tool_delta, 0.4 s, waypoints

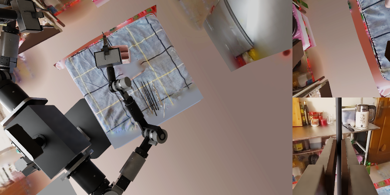R -239 1049 377, -19 12 97, 98 0 19, 4. L -520 972 453, 39 87 30, 21 24 -95, 74. Camera 1387, 0 100 4, 100 0 0

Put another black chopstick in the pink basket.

R428500509499497500496
